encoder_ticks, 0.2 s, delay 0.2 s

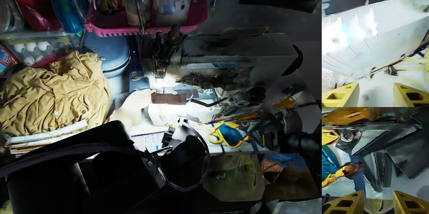R joints -48 99 38 -14 -21 -44, 242 -406 60, 43 6 -90, 0 -100 -6, 30. L joints -61 119 40 43 -31 -20, 283 -104 79, 79 -36 -50, -42 -91 -2, 35. Camera 57 2 639, 49 -6 -87, -7 -100 3
1503,3171,2478,1892,1812,1544,30,1349,3404,2503,2532,1696,1821,35

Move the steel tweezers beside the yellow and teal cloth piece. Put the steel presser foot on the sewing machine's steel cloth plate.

1488,3220,2467,1928,1794,1513,30,1314,3505,2641,2412,1590,1687,36
